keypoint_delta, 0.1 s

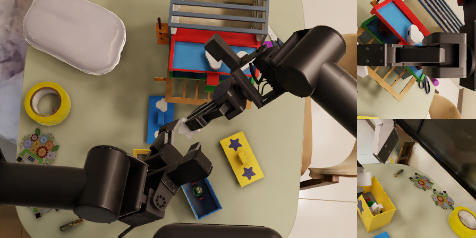R 36 911 204, -74 55 -38, 19 72 66, 16. L 14 903 169, 37 56 74, 64 42 -64, 62. Camera 1168, 0 97 22, 100 0 0

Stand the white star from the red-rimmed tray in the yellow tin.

R490503491509521513503496493 L486492489506503493501501501
